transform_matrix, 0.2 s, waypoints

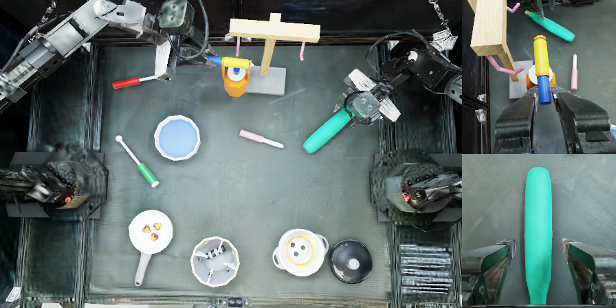R 185 -286 72, -35 40 -85, 75 66 1, 51. L 267 55 249, -10 -79 -60, -99 11 1, 13. Camera -3 -5 843, 11 3 -99, 1 -100 -3
right matrix: -0.565 0.748 -0.347 0.185 0.634 0.663 0.399 -0.286 0.528 0.006 -0.849 0.072; gripper: 0.051
left matrix: -0.060 -0.994 -0.096 0.267 -0.602 0.113 -0.791 0.055 0.797 0.011 -0.605 0.249; gripper: 0.013

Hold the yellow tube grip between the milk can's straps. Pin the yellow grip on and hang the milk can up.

right matrix: -0.565 0.749 -0.346 0.185 0.634 0.662 0.400 -0.286 0.528 0.007 -0.849 0.072; gripper: 0.052
left matrix: -0.059 -0.994 -0.096 0.267 -0.602 0.112 -0.791 0.055 0.796 0.011 -0.605 0.249; gripper: 0.000
